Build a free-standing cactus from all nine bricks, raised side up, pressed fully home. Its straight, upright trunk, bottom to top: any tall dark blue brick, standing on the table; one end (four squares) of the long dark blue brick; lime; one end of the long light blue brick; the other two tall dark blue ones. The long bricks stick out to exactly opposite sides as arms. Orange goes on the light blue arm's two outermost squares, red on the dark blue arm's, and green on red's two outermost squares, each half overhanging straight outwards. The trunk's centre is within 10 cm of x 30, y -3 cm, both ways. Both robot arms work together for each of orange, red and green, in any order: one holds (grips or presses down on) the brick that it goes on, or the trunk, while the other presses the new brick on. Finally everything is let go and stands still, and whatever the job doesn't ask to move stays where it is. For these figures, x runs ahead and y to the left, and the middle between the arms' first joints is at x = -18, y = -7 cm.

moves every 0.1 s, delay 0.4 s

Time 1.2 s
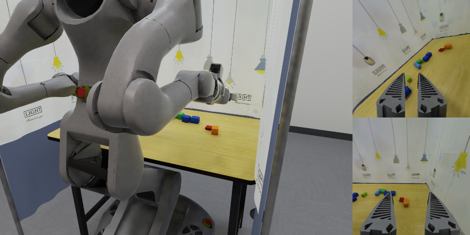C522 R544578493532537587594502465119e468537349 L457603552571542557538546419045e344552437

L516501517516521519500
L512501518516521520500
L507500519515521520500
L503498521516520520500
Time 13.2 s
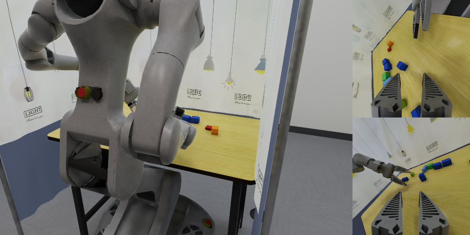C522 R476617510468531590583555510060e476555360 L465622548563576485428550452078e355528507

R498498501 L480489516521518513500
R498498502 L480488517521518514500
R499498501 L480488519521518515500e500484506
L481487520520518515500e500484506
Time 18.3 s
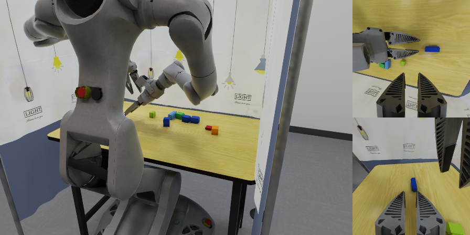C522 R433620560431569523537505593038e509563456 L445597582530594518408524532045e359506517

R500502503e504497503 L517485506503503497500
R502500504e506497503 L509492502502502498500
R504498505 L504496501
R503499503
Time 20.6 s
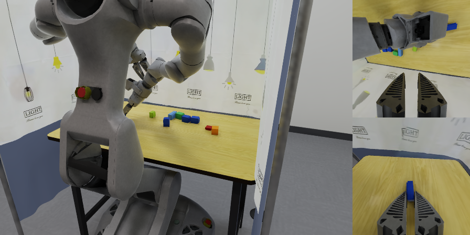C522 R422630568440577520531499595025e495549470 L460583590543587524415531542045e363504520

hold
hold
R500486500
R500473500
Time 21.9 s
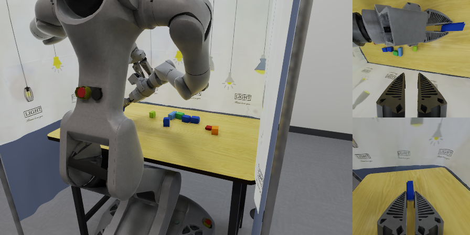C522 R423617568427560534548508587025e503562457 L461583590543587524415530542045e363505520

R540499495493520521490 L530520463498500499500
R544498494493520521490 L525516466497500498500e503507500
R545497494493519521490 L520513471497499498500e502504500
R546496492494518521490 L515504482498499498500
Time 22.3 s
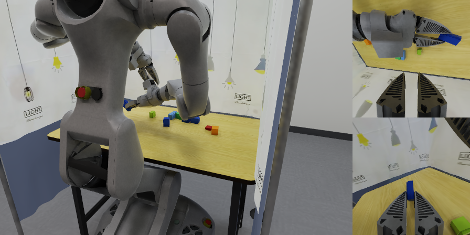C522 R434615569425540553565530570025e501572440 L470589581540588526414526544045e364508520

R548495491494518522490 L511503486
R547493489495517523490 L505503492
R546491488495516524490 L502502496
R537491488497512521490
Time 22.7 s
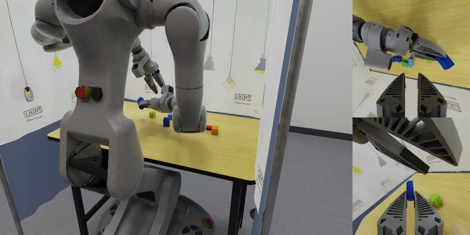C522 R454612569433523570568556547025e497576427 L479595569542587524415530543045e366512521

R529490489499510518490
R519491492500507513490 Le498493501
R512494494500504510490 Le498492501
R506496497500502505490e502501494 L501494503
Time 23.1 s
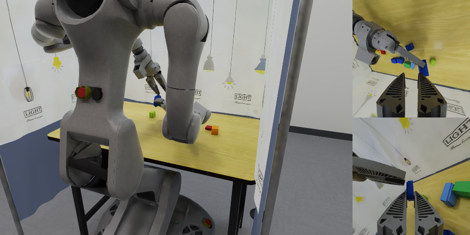C522 R474608566446508584556578528025e491576420 L481595566543587523415531543045e366513521

R501501498e504502495
R498504498
R498501499
R498501500
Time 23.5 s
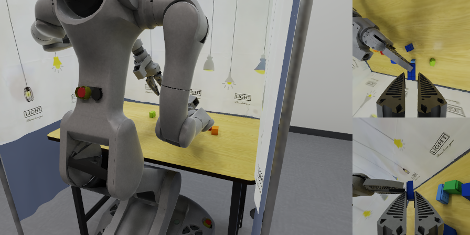C522 R483603563453499588543587524025e488576417 L481596566542588523415530542045e366511521

R498501500
hold
hold
hold
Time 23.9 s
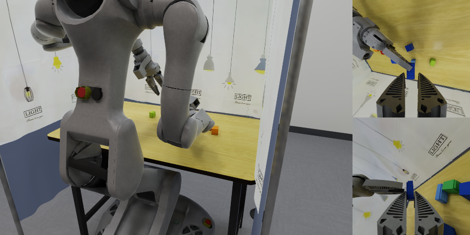C522 R483604563454499589543587523025e489576416 L480596566542588523415530542045e366511521

hold
L505508504501500498500
L511516508502500498500
L509520507501499499500
L509516504501499499500
L504509503501500500460
L501505500500500500460
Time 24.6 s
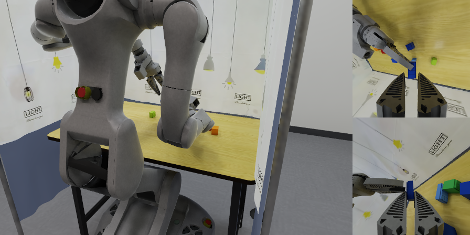C522 R483604563453499588543587524025e489576416 L482597567544586524415531543045e366512521

L500502499500500500470
L500502499500500500470
L500501499500500500470
hold
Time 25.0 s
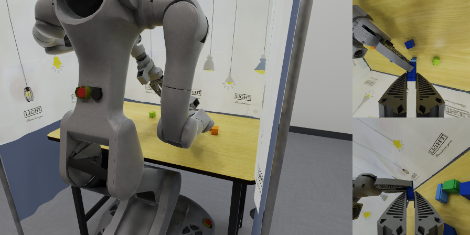C522 R483604563453499589543587523025e489576416 L485601569545586526415531543031e369515522

hold
hold
hold
R500499500500500500514
R500499500500500500513
R500499500500500500513
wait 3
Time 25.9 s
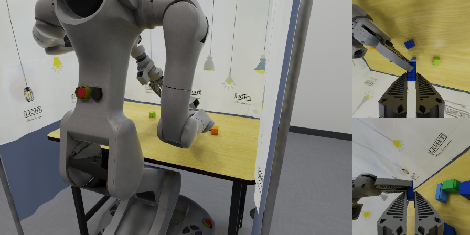C522 R483604563453499588543587523029e489576416 L485602569545586526415531543031e368515522

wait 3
R506501489
R512501478
R517506469499500500500 L499500506500499506490
R517510466498500499500 L499499512500497512490
R517518460495500498524 L501492510499494517490
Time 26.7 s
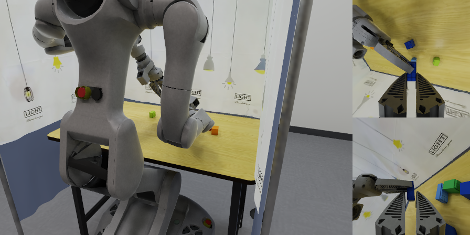C522 R483604562453499588543587524037e489576415 L485602569545586526415531543031e369515522

R516523456494500497524 L502487504497492521490
R512527453492500496513 L504488493495491518490e559442522
R509528453492499494500 L505482493496489513490
R505523461491499491500 L507487484493486509490
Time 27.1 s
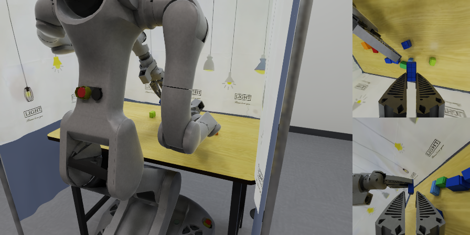C522 R488606551453501588544587522042e491577407 L483603571533591526410521539031e376513525

R504519470491499489500 L509501468490484507490e541466500
R503509488494500490500 L511516464489485503490
R505502501497500491500 L515523466490487500490
R503498504499500495500 L508529476493493500490
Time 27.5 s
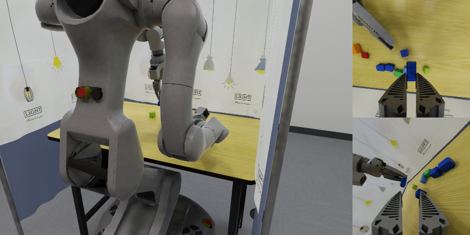C522 R492615534453513587549586514060e492576394 L481604563506598516403502525031e397498532

L504528487497497500490e514502499
L501522496e513494499
L504510503
L503504504
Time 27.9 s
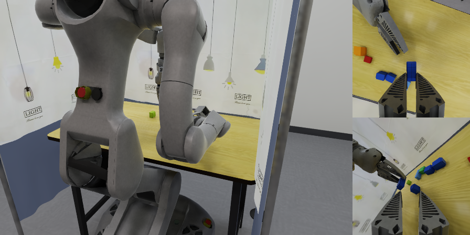C522 R493618530455524586559581508060e491574388 L485610550500600503400500507031e407493533

L500502502
hold
hold
hold
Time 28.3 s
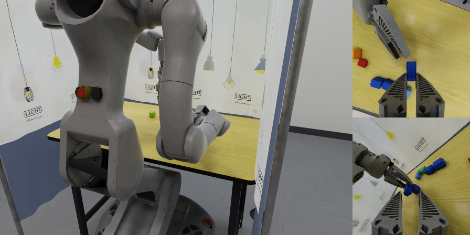C522 R493617530455525586560580508060e491574388 L486619546500600500400500504031e412494532

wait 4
L499502500
L498504500499501500490
L498504499
L499504500e510487498
L500503500e512483497
L500500500
L500500500
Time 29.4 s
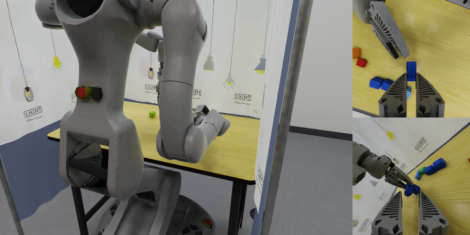C522 R493617530455525586560580508060e491574389 L486620547500600500400500504031e412495532

L500495500
L500495500
L500496501
L500497501
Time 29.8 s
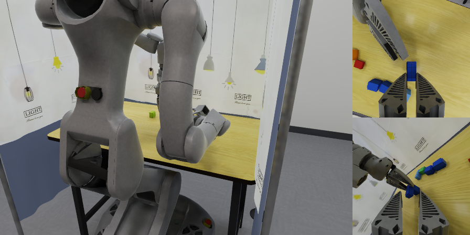C522 R493617530455525586560580508060e491574389 L485622546500600499400500505031e412495532

L500497501
L500497500
L500498500
L500500500
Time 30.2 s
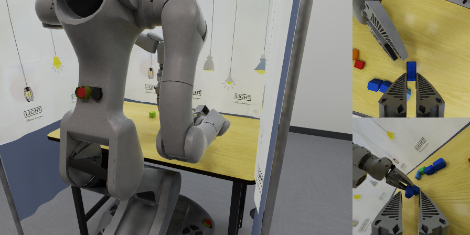C522 R493617530455525586560580508060e491574389 L485622546500600499400500505031e412495532

L500501500e510486498
Le510486498
L504497505
L503499502
hold
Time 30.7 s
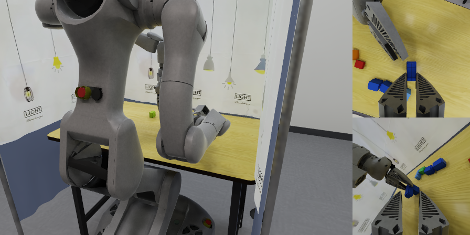C522 R493617530455525586560580508060e491574389 L485622545500600499400500505031e412494532

L499502499
hold
hold
hold
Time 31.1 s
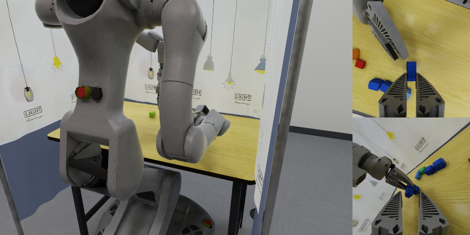C522 R493617530455525586560580508060e491574389 L485621546500600499400500505031e414491532

hold
hold
L500497501
L499494501
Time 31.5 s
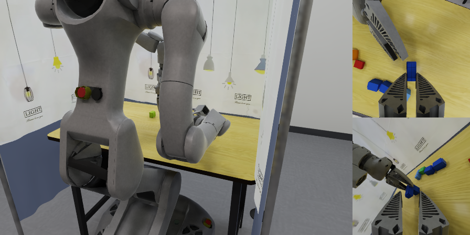C522 R493617530455525586560580508060e491574389 L485622546500600499400500505031e414491532

L499493500
L499494500e507486497
L499496500e508487497
L503494504
L502497502
hold
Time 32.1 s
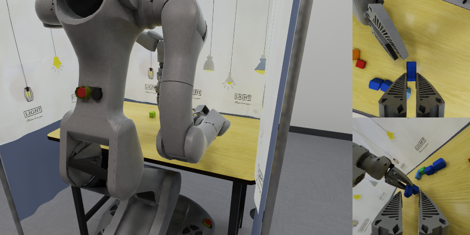C522 R493617530455525586560580508060e491574389 L485620546500600499400500505031e414490532

hold
hold
L500503499
L500506500
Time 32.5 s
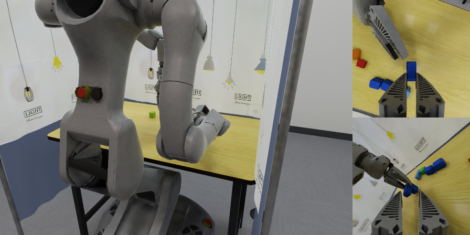C522 R493617530455525586560580508060e491574389 L485619546500600499400500505031e416487531

L500507500
L499507499e509497498
L499506499e509495497
L502500502
L501500501
L500501500
L500502500
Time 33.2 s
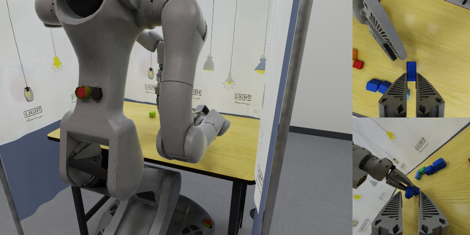C522 R493617530455525586560580508060e491574389 L484622546500600499400500505031e417487531

L500502500e507496498
L500502499e507496498
hold
hold
hold
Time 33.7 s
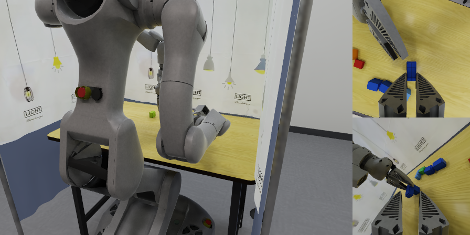C522 R493617530455525586560580508060e491574389 L485622546500600499400500505031e418486530

hold
hold
L499502499
L499502499
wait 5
L500501499499500500514
L500500500499500500514
L500500500500500500513
L500500499500500500505
L500486499
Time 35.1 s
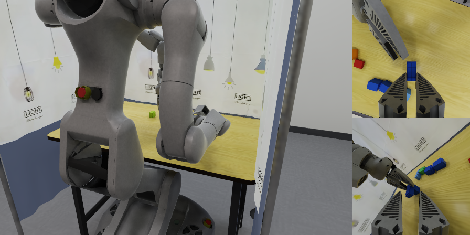C522 R493617530455525586560580508060e491574389 L485622546500600499400500505031e420485530

L500472500
L499471511501490502500
L497477520503481503500
L494491527505474505500e512491495
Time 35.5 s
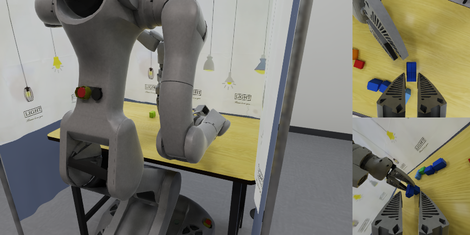C522 R493617530455525586560580508060e491574389 L485622546500600499400500505043e420485530

L492502528506472506500e519497494
L489505531508471506500
L487506529508471507500
L483506526508471508500
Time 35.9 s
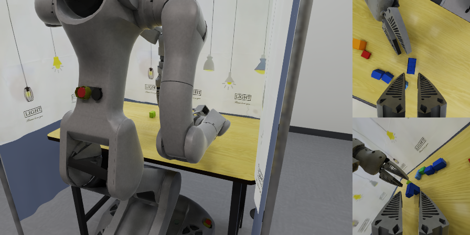C522 R493617530455525586560580508060e491574389 L484613550497600500401497487043e419480529

L483504523509472507500
L482501520510472506500
L482499519510472507500e530507486
L484506515509477506500e530512486
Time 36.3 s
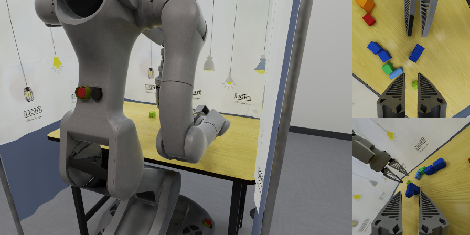C522 R493617530455525586560580508060e491574389 L480614562487599508415493448043e427481527

L490512515509483504500
L491517507505490502500
L493517501501497500500
L496510499
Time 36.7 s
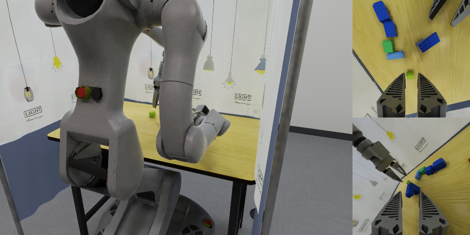C522 R493617530455525586560580508060e491574389 L472615571474596513442495419043e436485524

L498504499e503501498
L500502499e504500497
L503498501
L502499500
